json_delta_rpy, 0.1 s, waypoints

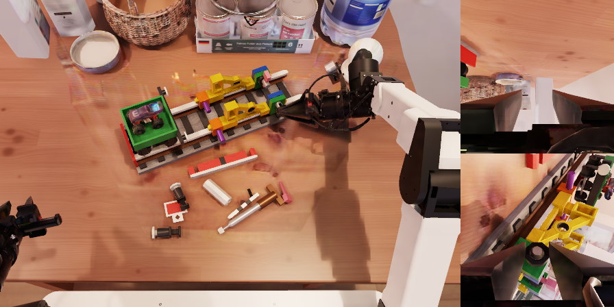R 465 -140 67, 11 89 -43, -20 45 87, 25. L 205 349 150, 79 20 -58, -25 97 0, 34. Camera 3 -4 784, 45 -2 -90, 2 -100 3

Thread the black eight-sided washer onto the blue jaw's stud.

{"right": {"position": {"x": 11.6, "y": 4.6, "z": -0.8}, "rotation": {"roll": 0.3, "pitch": -1.3, "yaw": -1.6}, "grip": 0.15}, "left": {"position": {"x": -0.1, "y": -0.4, "z": 0.1}, "rotation": {"roll": -0.3, "pitch": 0.0, "yaw": -0.2}}}
